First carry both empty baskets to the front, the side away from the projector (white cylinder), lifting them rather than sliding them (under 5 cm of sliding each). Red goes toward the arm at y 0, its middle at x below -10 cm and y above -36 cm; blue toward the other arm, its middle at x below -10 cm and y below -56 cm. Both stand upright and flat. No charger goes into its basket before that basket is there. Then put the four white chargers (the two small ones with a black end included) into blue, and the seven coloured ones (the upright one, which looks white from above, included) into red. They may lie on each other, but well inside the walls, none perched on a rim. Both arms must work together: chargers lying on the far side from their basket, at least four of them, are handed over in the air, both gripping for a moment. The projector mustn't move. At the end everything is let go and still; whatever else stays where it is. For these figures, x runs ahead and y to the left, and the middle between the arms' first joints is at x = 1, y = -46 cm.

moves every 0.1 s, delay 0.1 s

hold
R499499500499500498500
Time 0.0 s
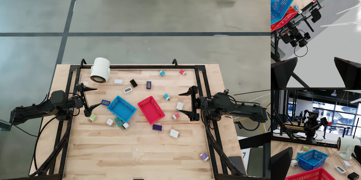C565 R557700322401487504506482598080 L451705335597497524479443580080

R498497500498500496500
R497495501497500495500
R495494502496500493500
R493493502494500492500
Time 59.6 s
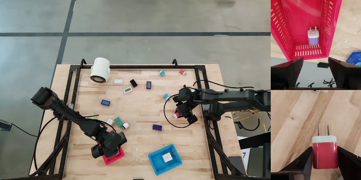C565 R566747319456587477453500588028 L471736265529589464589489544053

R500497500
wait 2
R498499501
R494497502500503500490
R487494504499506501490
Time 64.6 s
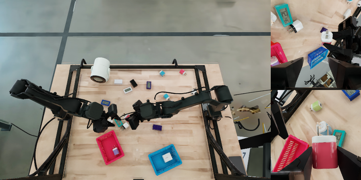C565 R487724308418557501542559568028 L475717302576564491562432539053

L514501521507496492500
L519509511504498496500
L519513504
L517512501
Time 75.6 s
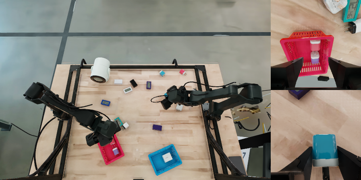C565 R552747353462577551579499561028 L462736282524594476589489545053

R500497500
hold
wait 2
R491496498499499502490
R468489490496497508490
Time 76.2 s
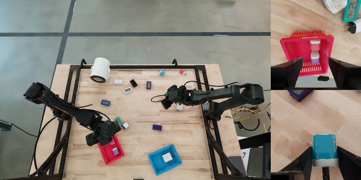C565 R552746353461577551579499561028 L462736282524594476589489545053

R440480477492494516490
R416472462488491522490
R404467447484489525490
R403465435482487525490
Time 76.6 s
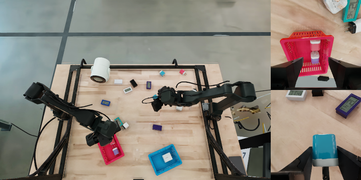C565 R526737342440571537571525566028 L462736282524594476589489545053

R411467427481486523490
R426472428482486519490
R447478438485488514490
R469487460490492508490
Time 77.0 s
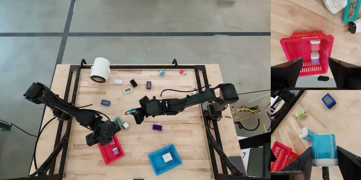C565 R493725315417556509546559566028 L462736282524594476589489545053

R488496484496497503490
R498500498
hold
R500502500
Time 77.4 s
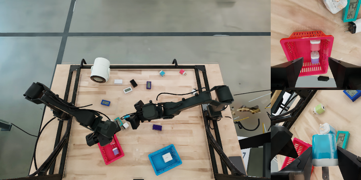C565 R487723308414552502541565564028 L462736282524594476589489545053

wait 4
L509495507501499493500
L516492514502499486500
L519489519502498482500
L517488520502498482500
L516486521503497482500
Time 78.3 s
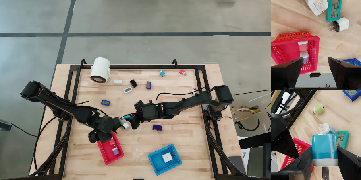C565 R487723308415552502541565564028 L468733287542588478584472546053

L515485521504496483500
L513484522504496483500
L512483523504496483500
L510483524505495483500
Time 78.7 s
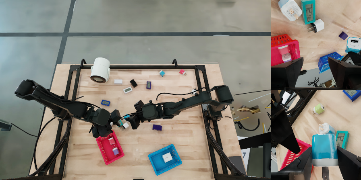C565 R487723308415552502541565564028 L474728295563576484572451548053

L509482524505494483500
L507482525505494484500
L507482525505494484500
L514492517504495488500
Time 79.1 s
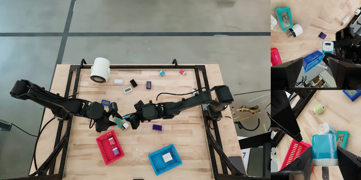C565 R487723308415552502541565564028 L478721305579560494555432549053

L519502510502497493500
L517505505501499496500
L513506503
L511506500
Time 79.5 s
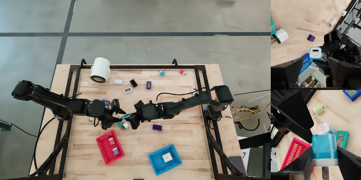C565 R487723308415552502541565564028 L484721309585552499546426549053

L509505500
L507503499
L506503499
L505502500
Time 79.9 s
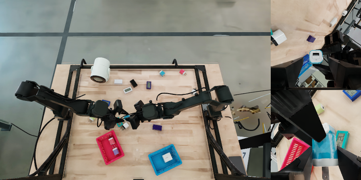C565 R487723308415552502541565564028 L487723309585552499546426549053

L505502500
L505502500
L505502500
L503502500500500500460
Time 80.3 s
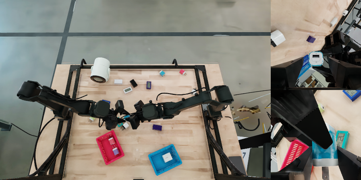C565 R487723308415552502541565564028 L489724309585552499546426549053

L502500499500500500460
L501500500500500500460
L501499499500500500473
L500500499500500500472
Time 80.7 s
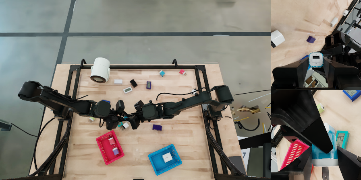C565 R487723308415552502541565564028 L490724309585552499546426549028

L500500500500500500472
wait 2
R500501501500500500527
R500499500500500500527
R505497500500500500524
R510495499500500500506
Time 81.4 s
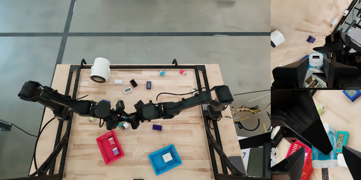C565 R488723308414552502541565564051 L490724309585552499546426549028

R512493500
R512493500
R512493500
R513493500
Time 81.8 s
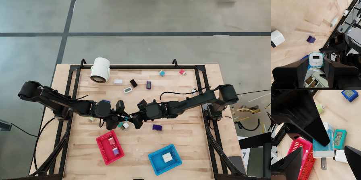C565 R492720308414552502540565564054 L490724309585552499546426549028

R508496500
R503499500
hold
hold
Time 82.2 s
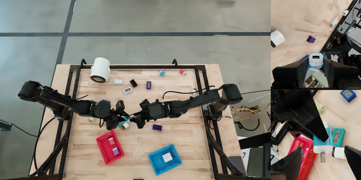C565 R494719308414552502541565564054 L490724309585552499546426549028

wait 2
L498505486496504505490
L495510472493507510490
L492511466491508513490
L490511466491508514490
L487510468492507515490
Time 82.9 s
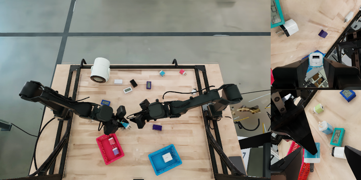C565 R494719308414552502541565564054 L487728299577563487560437550028

L485510468492507515490
L483508469492506515490
L481507469492506515490
L478506470493505516490
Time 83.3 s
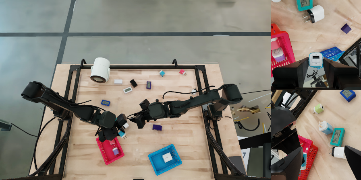C565 R494719308414552502541565564054 L480731286560575474575457550028

L477505472494505516490
L476504474494504517490
L474503474495504517490
L473502475495503517490
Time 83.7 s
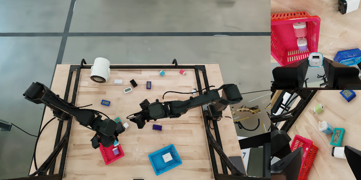C565 R494719308414552502541565564054 L471733275540584464586480547028

L472504476496503517490
L481515481497502513490
L490526485498501508490
L498528491499500503490
